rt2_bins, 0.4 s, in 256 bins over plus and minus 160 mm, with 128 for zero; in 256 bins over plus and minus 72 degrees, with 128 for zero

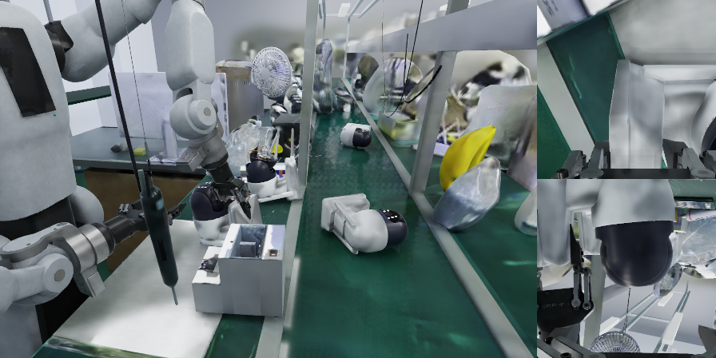R 263 119 186, 29 96 -1, -95 29 -9, 102. L 414 211 111, 28 22 -93, -92 34 -19, 43. Camera 610 -473 517, -16 91 -39, 98 18 0

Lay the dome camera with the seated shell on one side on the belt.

0 128 128 128 128 128 128 0 135 129 156 123 128 130 255
